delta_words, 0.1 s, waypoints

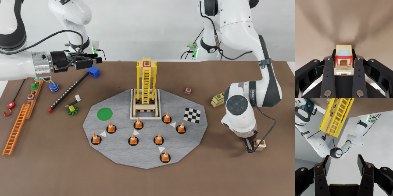R -172 564 597, 89 22 40, -45 40 79, 58. L 489 868 385, 50 87 -4, 6 1 100, 33. Camera 890, 3 81 59, 100 -3 0

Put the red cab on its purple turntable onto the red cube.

R right 0 tipaway 0 open 1 L left 2 away 1 tipaway 0 close 32
